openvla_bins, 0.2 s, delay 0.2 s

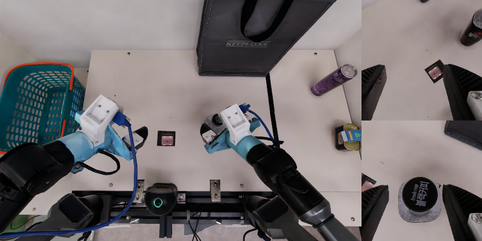R 113 4 583, -32 -37 87, 88 -46 13, 67. L -135 5 494, 38 -28 88, 81 57 -17, 70. Camera 863, -1 -27 -96

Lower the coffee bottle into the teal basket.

131 132 117 128 128 128 185 148 128 129 125 128 140 191
